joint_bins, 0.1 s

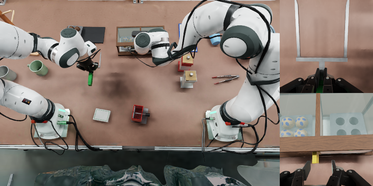R joints 38 28 16 -115 -57 148 98, 426 -24 91, 45 1 -89, 3 -100 1, 50. L joints -23 -10 -20 -164 -11 153 -34, 270 301 94, -1 -1 -100, 3 -100 1, 12. Camera -234 -27 1034, 36 1 -93, 1 -100 -1

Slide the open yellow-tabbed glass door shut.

128 128 128 128 128 128 128 142 129 128 127 128 128 128 128 0
